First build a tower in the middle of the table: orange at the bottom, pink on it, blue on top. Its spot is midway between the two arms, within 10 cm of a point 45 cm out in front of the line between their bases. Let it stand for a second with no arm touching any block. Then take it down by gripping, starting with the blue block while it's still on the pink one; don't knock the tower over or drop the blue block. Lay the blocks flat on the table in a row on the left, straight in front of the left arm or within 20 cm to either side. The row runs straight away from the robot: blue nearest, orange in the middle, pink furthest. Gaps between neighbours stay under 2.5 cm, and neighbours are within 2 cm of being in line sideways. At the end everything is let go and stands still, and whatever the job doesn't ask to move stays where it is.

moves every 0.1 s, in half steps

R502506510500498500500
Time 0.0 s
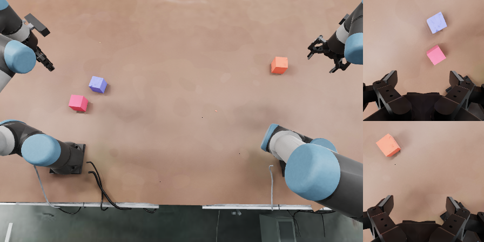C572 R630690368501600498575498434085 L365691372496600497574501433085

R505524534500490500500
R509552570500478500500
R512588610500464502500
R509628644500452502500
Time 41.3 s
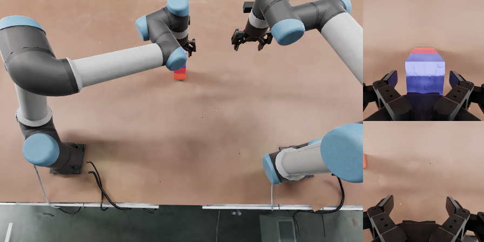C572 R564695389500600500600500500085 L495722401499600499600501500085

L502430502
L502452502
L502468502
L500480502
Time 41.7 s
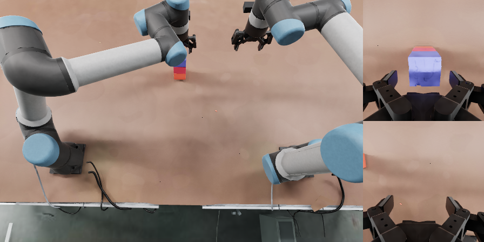C572 R564695389500600500600500500085 L495717401499600499600501500085

L500484502
L500488502
L500492502
L500496502
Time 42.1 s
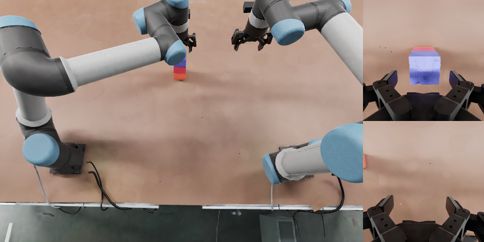C572 R564695389500600500600500500085 L495715401500600500600500500085

hold
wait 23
L502510498
L504522498
L504532498
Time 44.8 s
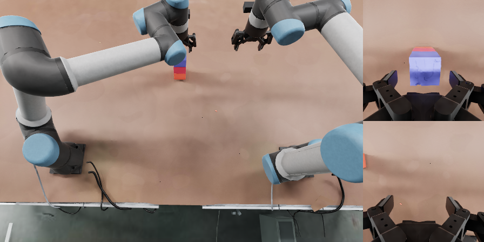C572 R564695389500600500600500500085 L495716402500600500600500500085

L506540498
L504542498
L504544498
L504544498
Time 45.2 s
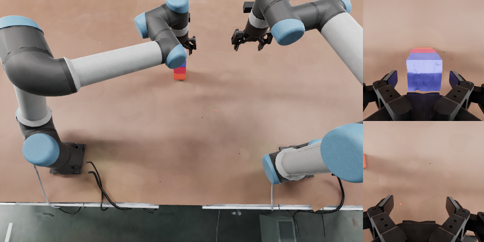C572 R564695389500600500600500500085 L496721402500600500600500500085

L502546498
L502546498
L502546498
L502540498
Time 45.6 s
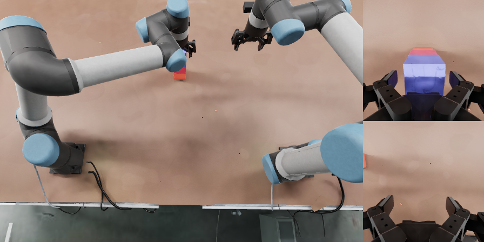C572 R564695389500600500600500500085 L496726402500600500600500500085

L502536498
L502526498500500500460
L502520498500500500460
L502512498500500500460
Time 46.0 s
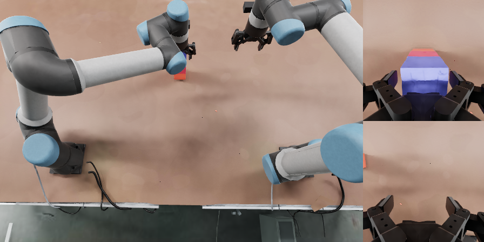C572 R564695389500600500600500500085 L496730401500600500600500500080

L502508498
L502504498500500500460
L502502498500500500460
L502502498500500500460
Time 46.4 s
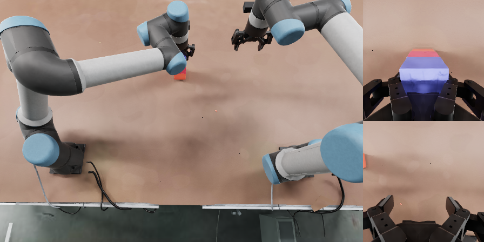C572 R564695389500600500600500500085 L496731401500600500600500500051

L502500498500500500460
L502490498500500500460
L502478498
L492458498
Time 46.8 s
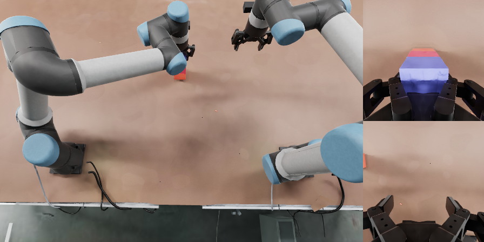C572 R564695389500600500600500500085 L496730401500600499600500500051

L482436496
L476432496
L472434496
L476448500
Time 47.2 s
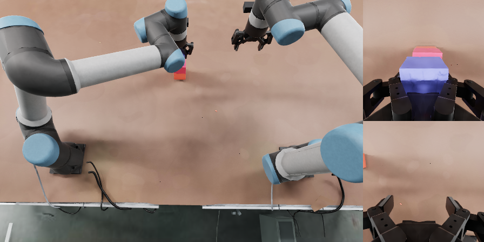C572 R564695389500600500600500500085 L493724400499600499600501500051

L482464502
L488476502
L492484502
L494486502
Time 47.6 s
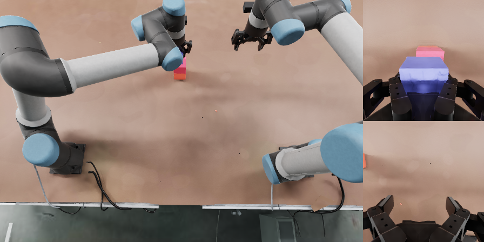C572 R564695389500600500600500500085 L492722400500600499600500500051

L496488504
L496490504
L498492502
L498496502
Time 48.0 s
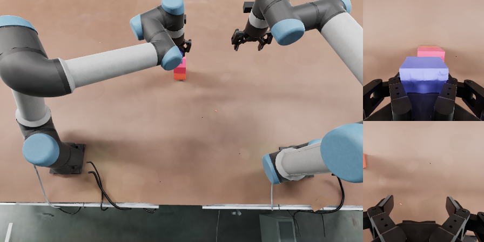C572 R564695389500600500600500500085 L491721400500600500600500500051

hold
hold
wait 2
L492504502
L464512511
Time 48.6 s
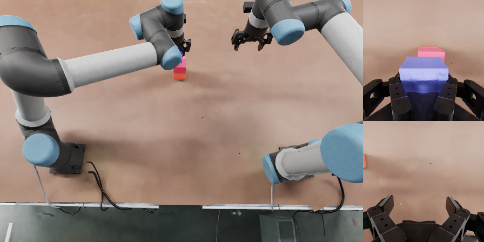C572 R564695389500600500600500500085 L491721401500600500600500500051

L420526523
L369542532
L313558537
L263572534
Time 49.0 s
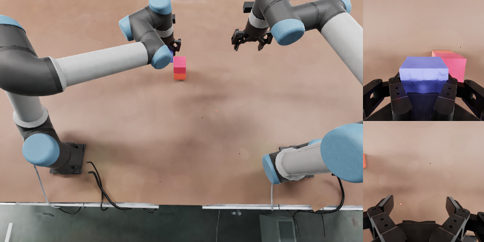C572 R564695389500600500600500500085 L477725404500600500600500500051

L302560523
L274568512
L248576494
L296562490
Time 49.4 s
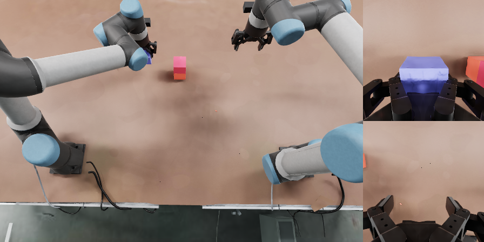C572 R564695389500600500600500500085 L450733407500600500600500500051

L265572472
L247578450
L295564454
L279570434
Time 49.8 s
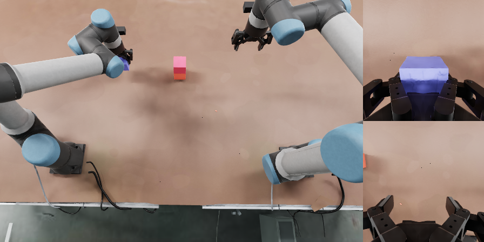C572 R564695389500600500600500500085 L422741403500600500600500500051

L276572416
L272574400
L325558417
L342554415
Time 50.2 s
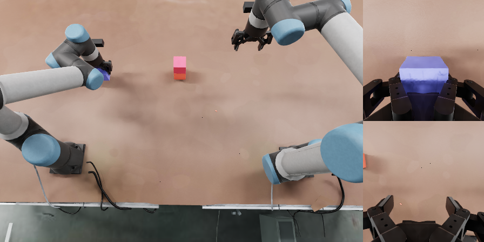C572 R564695389500600500600500500085 L397749393500600500600500500051

L371546422
L399536436
L429526453
L457516471
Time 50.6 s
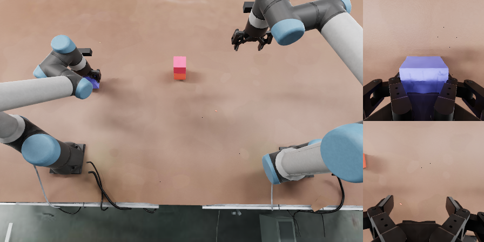C572 R564695389500600500600500500085 L384754385500600500600500500051

L478508484
L490504492
L494504496
L498502498
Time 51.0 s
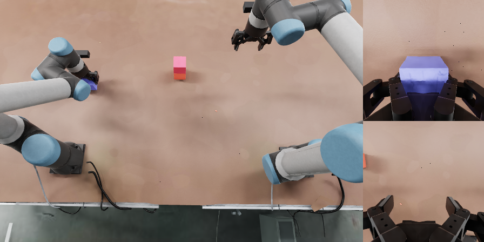C572 R564695389500600500600500500085 L382755384500600500600500500051

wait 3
L502506500
L500512500
L500518500
L500524500
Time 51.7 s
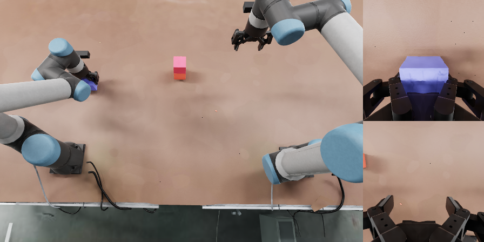C572 R564695389500600500600500500085 L382756384500600500600500500051

L500526498
L500528498
L500524498
L500520498
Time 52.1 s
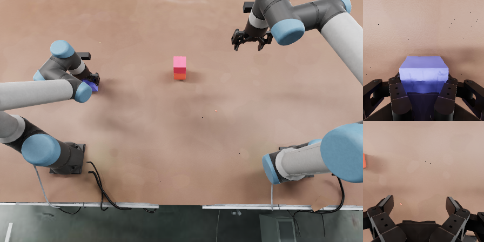C572 R564695389500600500600500500085 L382758384500600500600500500051

L500514500500500500514
L500510500
L500506500500500500505
L500504498500500502505
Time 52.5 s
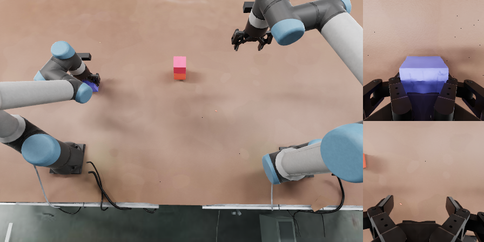C572 R564695389500600500600500500085 L382759384500600500600500500058

L500502498500500502507
L500502498500500502494
hold
L502500498500500500505
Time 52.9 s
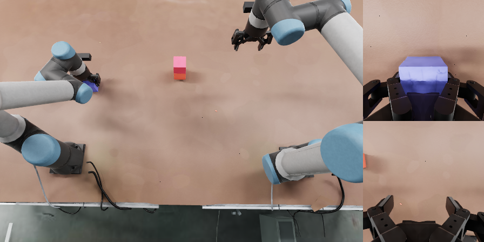C572 R564695389500600500600500500085 L382760384500600500600500500058

L502500500500500500507
L502498500500500500507
L500484500500500500527
L500470500500500500525
